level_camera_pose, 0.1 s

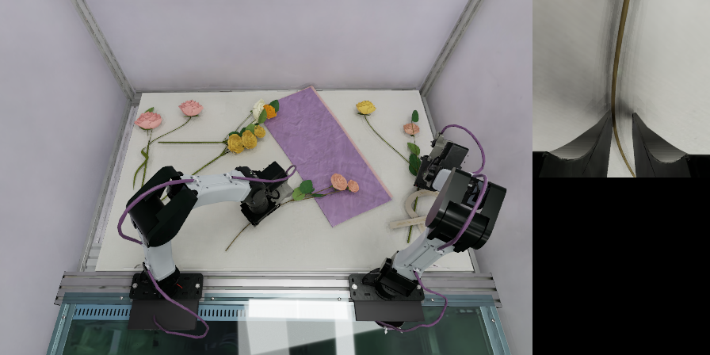R 490 932 508, 21 77 61, -95 1 32, 13. L -56 936 371, 12 99 9, 62 -1 -78, 18. Camera 950, -2 87 49, 100 2 0
R622733377521577561405501532013 L486734343512599509562499422018

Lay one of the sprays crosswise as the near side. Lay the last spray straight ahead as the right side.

R622735376519577560405499531000 L485737343513599510562500421000
